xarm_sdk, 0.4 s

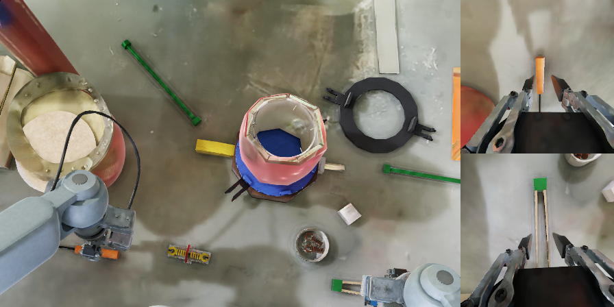R 168 -300 60, 0 -2 -100, 100 6 0, 45. L 139 336 47, -27 5 -96, -96 -3 26, 35. Camera 133 39 1247, 23 4 -97, 18 -98 0
right.set_servo_cartesian([168.3, -299.5, 59.5, -179.7, 1.2, 93.3])
right.set_gripper_position(376)
left.set_servo_cartesian([139.4, 336.5, 46.6, 164.7, 3.2, -89.0])
left.set_gripper_position(294)

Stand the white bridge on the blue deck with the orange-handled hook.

right.set_servo_cartesian([168.2, -298.5, 61.5, -179.8, 1.0, 93.1])
right.set_gripper_position(353)
left.set_servo_cartesian([139.4, 336.5, 46.6, 164.8, 3.2, -88.9])
left.set_gripper_position(301)
